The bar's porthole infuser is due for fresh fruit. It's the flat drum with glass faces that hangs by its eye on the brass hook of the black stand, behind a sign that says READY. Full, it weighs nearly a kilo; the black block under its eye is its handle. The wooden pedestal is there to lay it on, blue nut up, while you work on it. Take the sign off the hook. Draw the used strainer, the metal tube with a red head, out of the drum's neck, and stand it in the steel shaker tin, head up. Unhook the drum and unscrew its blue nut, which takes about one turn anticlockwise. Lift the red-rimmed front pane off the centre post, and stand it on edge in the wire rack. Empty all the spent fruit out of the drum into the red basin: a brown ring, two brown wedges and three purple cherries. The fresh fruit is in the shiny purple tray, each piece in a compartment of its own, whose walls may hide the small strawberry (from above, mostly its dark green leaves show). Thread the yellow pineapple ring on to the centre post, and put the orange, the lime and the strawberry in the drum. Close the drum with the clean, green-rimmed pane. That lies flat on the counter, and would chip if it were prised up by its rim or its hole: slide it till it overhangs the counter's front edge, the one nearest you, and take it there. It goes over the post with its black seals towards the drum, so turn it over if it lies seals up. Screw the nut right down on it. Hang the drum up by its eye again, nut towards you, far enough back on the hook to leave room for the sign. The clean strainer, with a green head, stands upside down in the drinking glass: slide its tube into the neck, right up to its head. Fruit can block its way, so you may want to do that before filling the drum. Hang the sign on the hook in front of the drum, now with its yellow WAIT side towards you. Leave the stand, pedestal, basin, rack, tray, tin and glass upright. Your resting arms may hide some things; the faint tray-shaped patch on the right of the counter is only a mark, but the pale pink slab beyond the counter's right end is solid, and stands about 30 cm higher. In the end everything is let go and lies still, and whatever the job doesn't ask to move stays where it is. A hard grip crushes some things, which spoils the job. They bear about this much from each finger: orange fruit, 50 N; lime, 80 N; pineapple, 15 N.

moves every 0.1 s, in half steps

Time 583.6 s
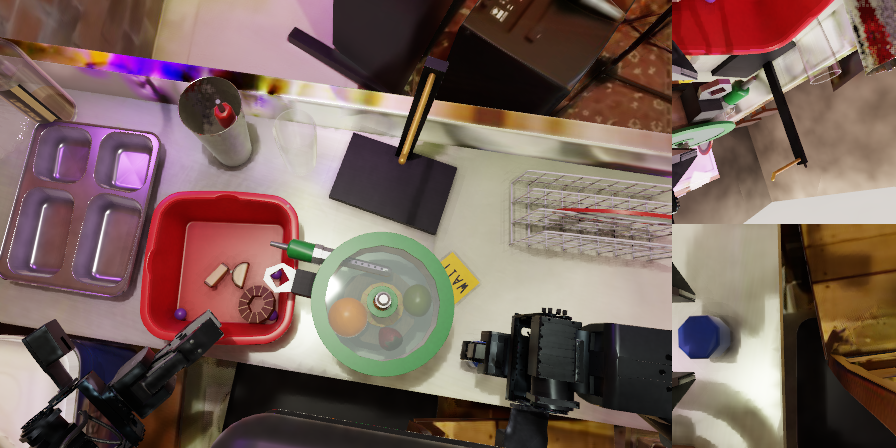C577 R557693245500600500402500519053e623619197 L465663256571506570524404484052e390603164

L569534489462448452500
L575534498467452455500
L572530517481472475500e595566466
L569526532494490491500
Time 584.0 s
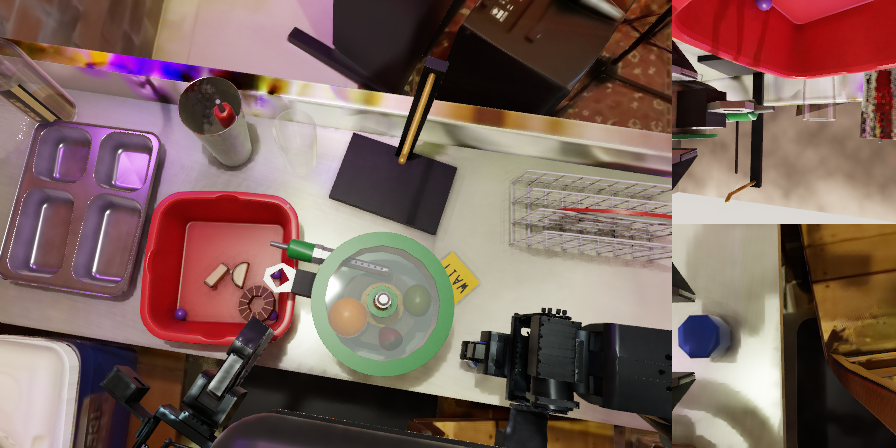C577 R557693245500600500402500519053e623619197 L479670257552507585503400507052e409614154

L537512525
L514502508
hold
Le493502503
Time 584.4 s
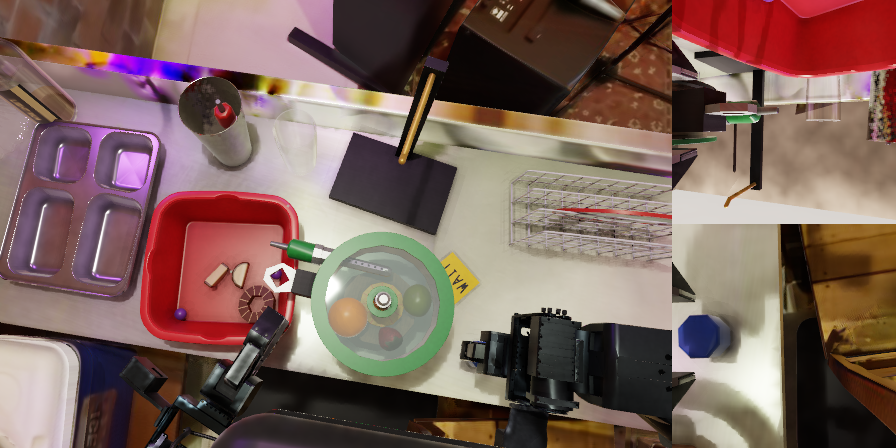C577 R557693245500600500402500519053e623619197 L482670259551506586502400506052e413619154

Le493502503
hold
hold
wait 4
R501518506 L509502515500502498500
